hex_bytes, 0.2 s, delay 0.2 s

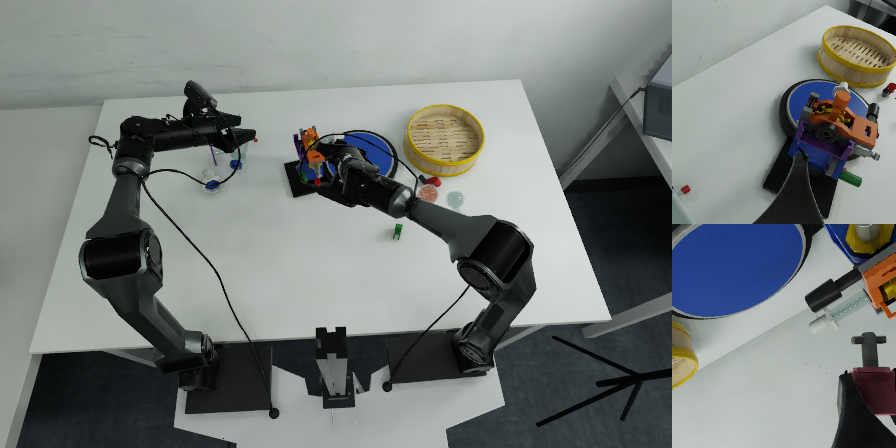R 5 706 559, -13 57 81, -89 -43 16, 22. L -215 658 585, 72 46 51, 63 -13 -77, 54. Camera 924, -1 89 46, 100 1 0

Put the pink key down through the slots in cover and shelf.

81989C8757A47E8668EEF80080080080080080072B
